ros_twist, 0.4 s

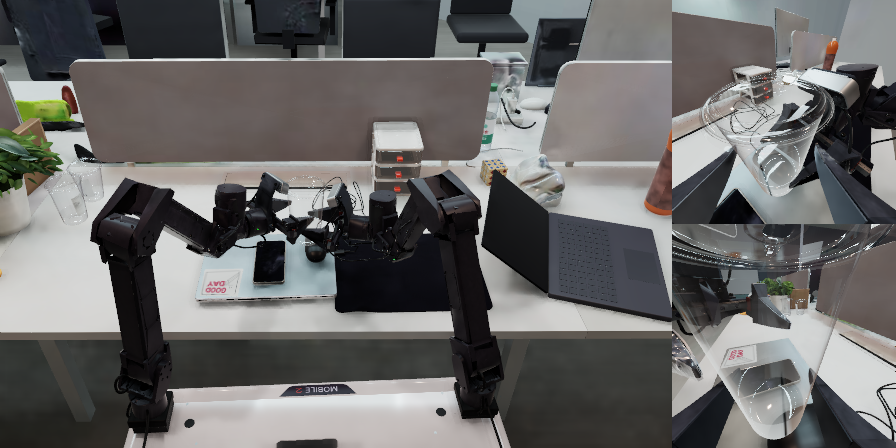R 413 6 137, 29 96 -5, 96 -29 -2, 73. L 399 32 179, 60 -78 -20, -79 -61 2, 85. Camera -623 -7 900, 80 -4 -60, -5 -100 0

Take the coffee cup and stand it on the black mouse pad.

right_twist: {linear: {x: -0.034, y: -0.071, z: -0.009}, angular: {x: 0.00, y: 0.00, z: 0.00}}
right_gripper: {position: 0.060}
left_twist: {linear: {x: -0.106, y: 0.127, z: 0.011}, angular: {x: 0.00, y: 0.00, z: 0.00}}
left_gripper: {position: 0.086}
